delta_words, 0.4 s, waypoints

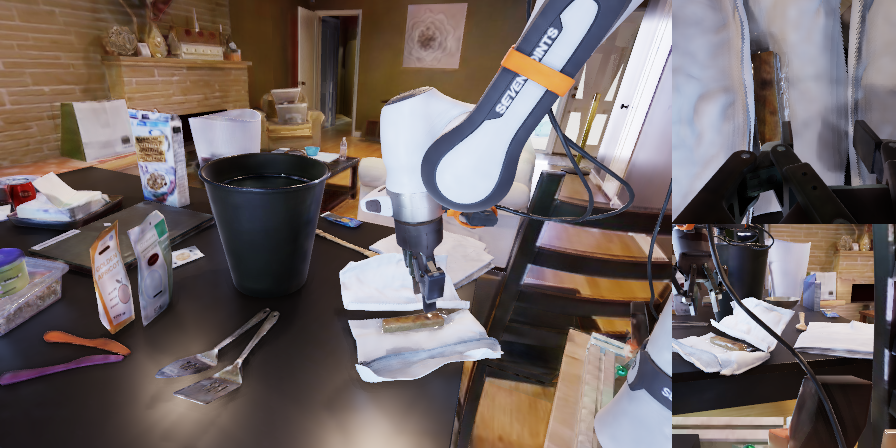R 170 371 531, 21 98 4, 15 1 -99, 49. Camera 481, 1 41 91, 100 -3 0

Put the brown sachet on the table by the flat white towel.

R left 6 down 38 away 36 tipnear 1 tipleft 2 open 1
